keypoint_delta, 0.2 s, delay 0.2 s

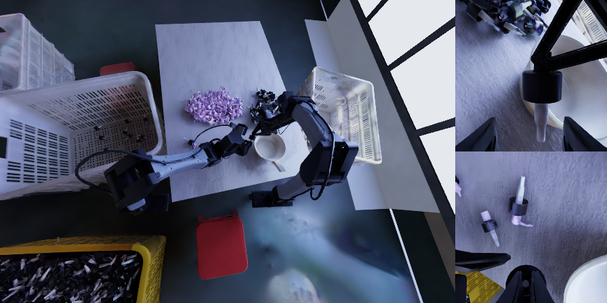R 191 615 284, -60 79 -10, 78 61 16, 8. L 149 630 241, 71 54 45, 70 -52 -48, 47. Camera 745, 9 95 29, 100 -9 0

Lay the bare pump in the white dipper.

R519469488550536500543518496 L443488508476536511453543473
